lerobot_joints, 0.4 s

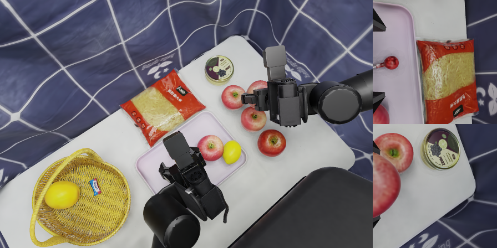R joints -39 -83 85 -139 -109 -15 -71, 301 -321 116, 41 -25 -87, -47 -88 3, 77. L joints 4 11 -43 -126 60 54 78, 296 -19 92, 59 -6 -81, -10 -99 0, 79. Camera 168 45 832, 25 -19 -95, -60 -80 0
{"right_j1.pos": -39.0, "right_j2.pos": -82.9, "right_j3.pos": 84.9, "right_j4.pos": -139.3, "right_j5.pos": -109.4, "right_j6.pos": -15.1, "right_j7.pos": -71.3, "right_grip.pos": 72, "left_j1.pos": 4.2, "left_j2.pos": 11.4, "left_j3.pos": -42.6, "left_j4.pos": -126.1, "left_j5.pos": 59.9, "left_j6.pos": 54.1, "left_j7.pos": 77.8, "left_grip.pos": 74}

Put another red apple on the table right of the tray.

{"right_j1.pos": -30.7, "right_j2.pos": -77.2, "right_j3.pos": 76.2, "right_j4.pos": -135.3, "right_j5.pos": -111.3, "right_j6.pos": -29.1, "right_j7.pos": -80.0, "right_grip.pos": 56, "left_j1.pos": 4.0, "left_j2.pos": 11.5, "left_j3.pos": -42.8, "left_j4.pos": -126.0, "left_j5.pos": 60.2, "left_j6.pos": 53.7, "left_j7.pos": 78.0, "left_grip.pos": 75}
